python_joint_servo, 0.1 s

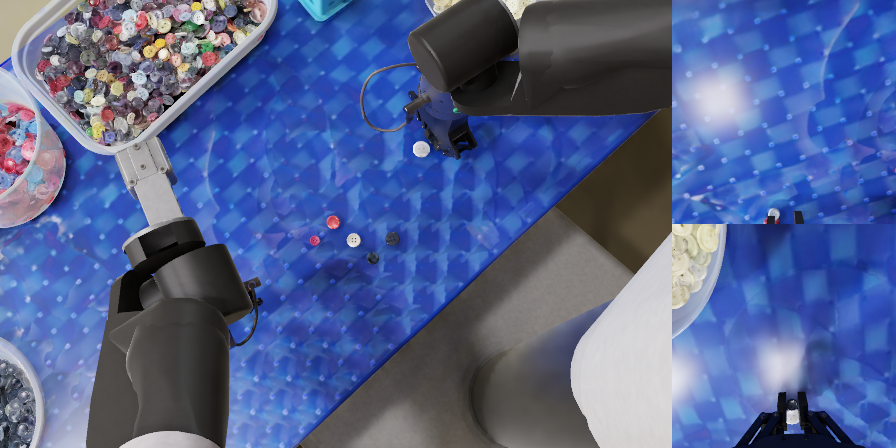R joints 5 9 -37 -65 124 -41 -57, 275 -114 10, 0 0 -100, -97 25 0, 10. L joints -26 31 72 -69 -78 49 28, 304 192 30, 0 1 -100, -37 -93 -1, 18. Camera 140 196 953, 15 -17 -97, -73 -68 0
right.servo_j([0.086, 0.152, -0.638, -1.134, 2.161, -0.723, -0.988])
right.gripper.move(0.010)
left.servo_j([-0.446, 0.539, 1.257, -1.204, -1.353, 0.856, 0.493])
left.gripper.move(0.018)

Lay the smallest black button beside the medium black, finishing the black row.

right.servo_j([0.080, 0.168, -0.664, -1.193, 2.138, -0.745, -1.035])
right.gripper.move(0.002)
left.servo_j([-0.485, 0.553, 1.313, -1.179, -1.289, 0.860, 0.403])
left.gripper.move(0.017)
